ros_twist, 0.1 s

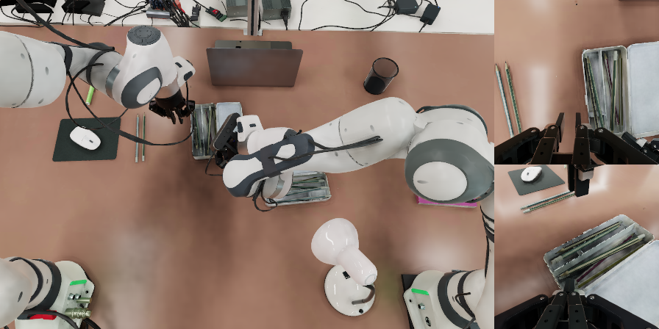R 422 116 36, 30 61 -74, 91 -43 1, 1. L 496 236 106, 1 -2 -100, 2 -100 2, 18. Camera -23 14 965, 39 0 -92, 3 -100 1

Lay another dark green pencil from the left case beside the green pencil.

right_twist: {linear: {x: 0.000, y: 0.000, z: 0.000}, angular: {x: 0.00, y: 0.00, z: 0.00}}
right_gripper: {position: 0.000}
left_twist: {linear: {x: 0.009, y: -0.067, z: -0.022}, angular: {x: 0.04, y: -0.02, z: -0.07}}
left_gripper: {position: 0.018}
